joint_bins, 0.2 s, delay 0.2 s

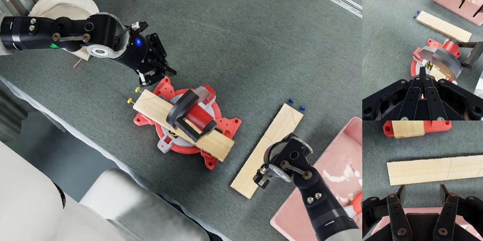R joints -85 -44 115 -89 30 -29 43, 412 -251 137, 11 8 -99, 99 -8 10, 58. L joints -58 36 -65 -101 -21 -2 -59, 437 53 245, 30 -54 -79, -87 -49 0, 0. Camera 138 -179 1102, 24 16 -96, 56 -83 0

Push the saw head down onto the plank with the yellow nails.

123 123 134 128 131 129 126 139 128 122 126 130 126 131 128 0
